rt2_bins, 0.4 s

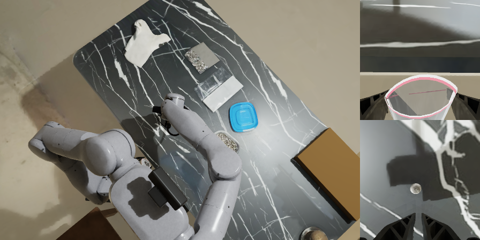R 268 280 33, 1 25 -97, -67 73 17, 5. L 53 175 -43, 82 0 -57, 0 -100 1, 52. Camera 76 -31 1351, 16 18 -97, 76 -65 0

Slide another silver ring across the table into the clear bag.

0 125 126 112 128 128 128 241 128 128 128 128 128 128 124
